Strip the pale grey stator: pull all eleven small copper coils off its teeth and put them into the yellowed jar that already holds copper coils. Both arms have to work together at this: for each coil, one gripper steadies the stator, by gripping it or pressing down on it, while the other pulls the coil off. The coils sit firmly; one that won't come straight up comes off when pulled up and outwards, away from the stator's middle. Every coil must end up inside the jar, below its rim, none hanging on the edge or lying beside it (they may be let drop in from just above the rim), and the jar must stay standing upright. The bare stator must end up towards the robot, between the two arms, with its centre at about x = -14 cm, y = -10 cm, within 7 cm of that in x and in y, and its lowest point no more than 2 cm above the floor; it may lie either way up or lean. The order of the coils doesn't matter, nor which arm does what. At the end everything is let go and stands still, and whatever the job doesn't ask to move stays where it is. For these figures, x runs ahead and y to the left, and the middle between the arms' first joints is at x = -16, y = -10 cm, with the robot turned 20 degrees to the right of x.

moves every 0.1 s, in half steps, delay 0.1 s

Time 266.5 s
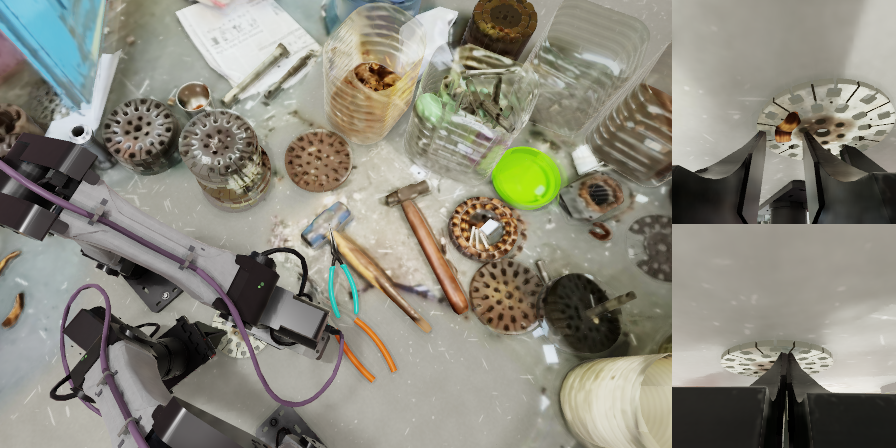C571 R452698268518597517440497580000 L466697279498600500459499409016

R508518482487500498500 L491506508500498503485
R506518483489500499500 L491506505500498503490
R506518483489502499500 L491506505500498503490
R508518482487502498500 L491506505500498503490
R508518482487500498500 L491500508
R505518482489500499500 L491494508
R506518483489502499500 L492484510
R508518482487502498500 L494474511
R508518482487500498500 L492460515496496496490
R505518482489502499500 L491444519491494487490
R505518482489502499500 L493420528486490472490
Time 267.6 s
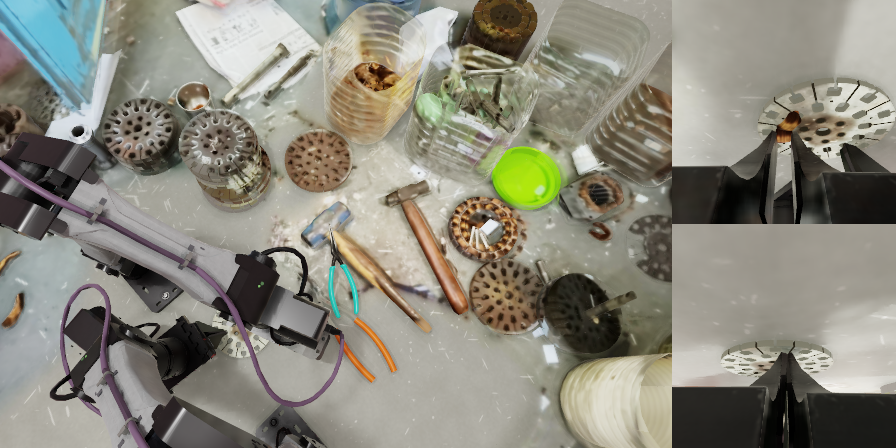C571 R453698268518597518440497580000 L467695280501600499460500408011

R507518480487500498500 L494408532483488464490
R507518480487500498500 L488406546484480458490
R505518482489502499500 L486406556485474454490
R507518480489502499500 L498386575486464443490
R505518482489500499500 L513364588485454433490
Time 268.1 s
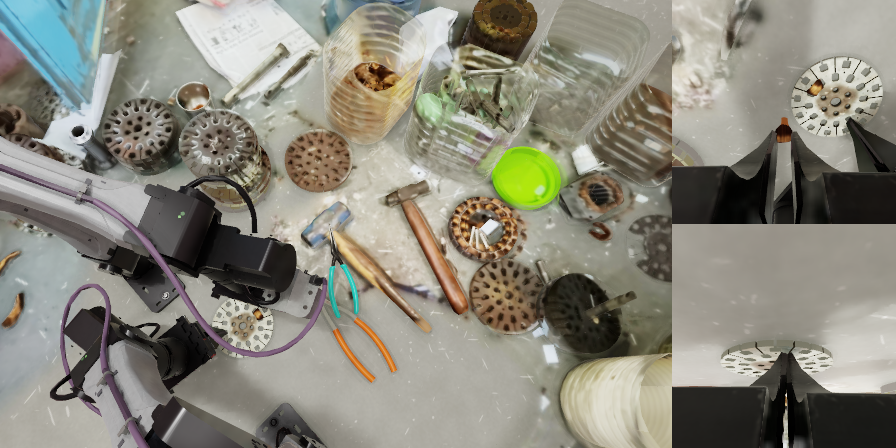C571 R453698268518597518440497580000 L471673288539592491474502404011

R507518480487500498500 L523362614490442436490
R507518480487502498500 L529362630496436439490
R505518482489502499500 L545374648499434452490
R505518482489502499500 L556388657502432463490
R505518482489502499500 L573398669502436469490
